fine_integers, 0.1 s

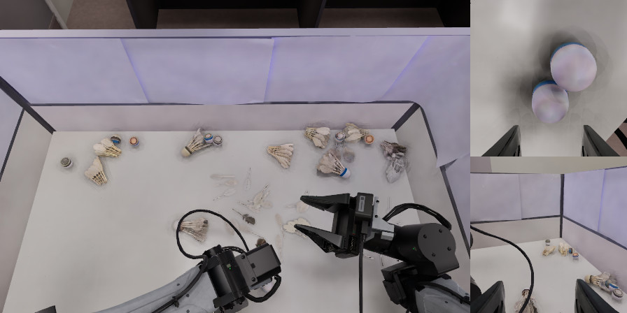R 276 -138 238, 29 95 10, 96 -29 0, 50. L 159 14 34, -5 3 -100, -91 -41 3, 42. Camera 142 -10 763, 43 -1 -90, -1 -100 0
27638,-13837,23783,-13365,-9919,-14749,4976,15864,1384,3422,-26338,17072,959,4209

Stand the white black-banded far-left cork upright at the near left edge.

27664,-13828,23788,-13379,-9918,-14739,5012,16811,3318,9782,-26901,16725,23,4968
